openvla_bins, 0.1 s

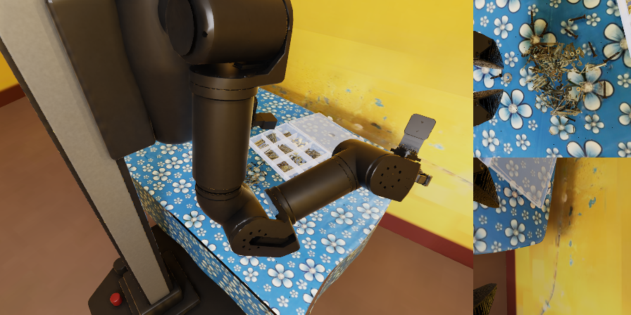R 452 28 803, 51 -1 86, 79 40 -47, 92. L -42 50 900, -15 76 63, 34 64 -69, 26. Camera 697, 0 -72 -69

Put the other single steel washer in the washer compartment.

128 128 128 128 128 128 255 126 129 128 127 126 128 71
